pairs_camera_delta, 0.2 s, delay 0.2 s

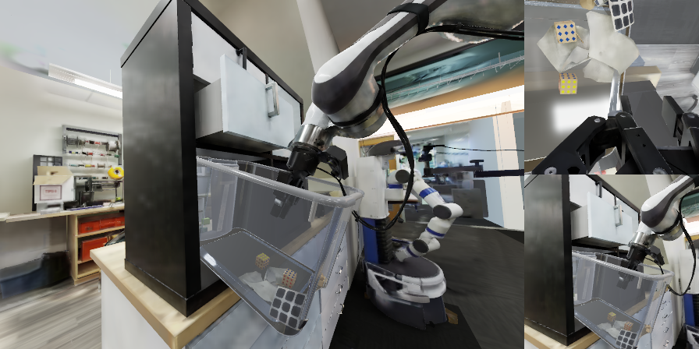R 42 92 404, -43 90 -10, -46 -31 -83, 36. Camera 243, -6 -100 4

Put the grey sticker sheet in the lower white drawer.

position x=-32 y=+87 z=+11 rotation rx=-8.4 ry=-0.6 rz=-1.4 grip=-1
